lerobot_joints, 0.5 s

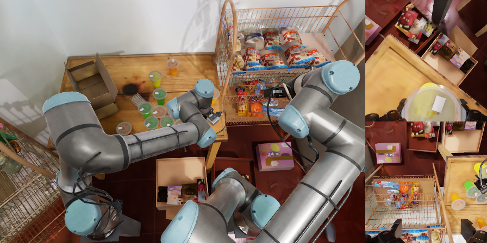R joints 45 -127 111 -95 -70 -41, 371 -385 408, 47 1 -88, -1 100 1, 88. L joints 30 -67 98 -120 -90 -99, 421 -120 90, 0 1 -100, -64 77 0, 75. Camera -91 -28 1066, 48 -1 -88, -2 -100 0
{"right_j1.pos": 45.3, "right_j2.pos": -127.0, "right_j3.pos": 111.3, "right_j4.pos": -94.7, "right_j5.pos": -70.4, "right_j6.pos": -41.3, "right_grip.pos": 100, "left_j1.pos": 30.4, "left_j2.pos": -67.2, "left_j3.pos": 97.9, "left_j4.pos": -120.4, "left_j5.pos": -89.8, "left_j6.pos": -99.4, "left_grip.pos": 85}

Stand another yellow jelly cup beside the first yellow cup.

{"right_j1.pos": 45.3, "right_j2.pos": -127.0, "right_j3.pos": 111.3, "right_j4.pos": -94.7, "right_j5.pos": -70.4, "right_j6.pos": -41.3, "right_grip.pos": 100, "left_j1.pos": 30.4, "left_j2.pos": -69.7, "left_j3.pos": 94.7, "left_j4.pos": -114.9, "left_j5.pos": -89.8, "left_j6.pos": -99.3, "left_grip.pos": 40}
